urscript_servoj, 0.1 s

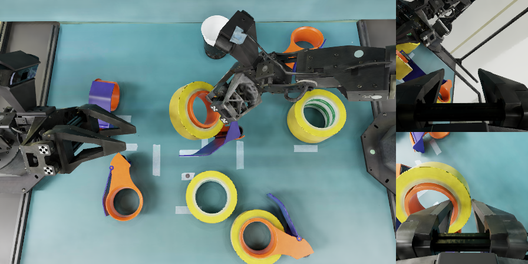R joints -13 1 27 -4 21 29, 98 -19 156, 16 63 -76, 82 -51 -25, 26. L joints -13 -36 63 -25 -29 -28, -32 126 297, 0 -100 -1, -64 0 77, 50. Camera -135 -4 679, 28 4 -96, 1 -100 -4
servoj([-0.2219, 0.0096, 0.4800, -0.0745, 0.3676, 0.5019]) # right
rq_move(151) # right
servoj([-0.2349, -0.6352, 1.0976, -0.4413, -0.5023, -0.4876]) # left
rq_move(49) # left

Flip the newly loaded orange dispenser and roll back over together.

servoj([-0.1991, -0.0823, 0.5896, -0.0818, 0.1156, 0.5528]) # right
rq_move(255) # right
